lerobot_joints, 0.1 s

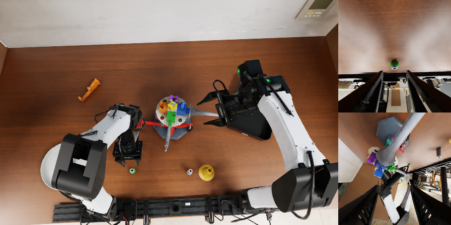R joints 5 92 80 -72 -48 74, 288 -98 228, 1 75 -66, -91 -26 -31, 64. L joints -18 103 57 -72 8 -16, 164 169 49, -49 0 -87, -1 -100 1, 48. Camera 30 31 903, 37 -2 -93, -5 -100 0
{"right_j1.pos": 5.0, "right_j2.pos": 91.7, "right_j3.pos": 80.1, "right_j4.pos": -72.0, "right_j5.pos": -47.7, "right_j6.pos": 74.4, "right_grip.pos": 68, "left_j1.pos": -17.6, "left_j2.pos": 103.0, "left_j3.pos": 57.4, "left_j4.pos": -71.9, "left_j5.pos": 8.1, "left_j6.pos": -15.8, "left_grip.pos": 51}

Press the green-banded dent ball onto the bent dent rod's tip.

{"right_j1.pos": 5.0, "right_j2.pos": 91.7, "right_j3.pos": 80.1, "right_j4.pos": -72.0, "right_j5.pos": -47.7, "right_j6.pos": 74.4, "right_grip.pos": 69, "left_j1.pos": -18.2, "left_j2.pos": 103.7, "left_j3.pos": 54.1, "left_j4.pos": -68.5, "left_j5.pos": 8.2, "left_j6.pos": -16.3, "left_grip.pos": 51}
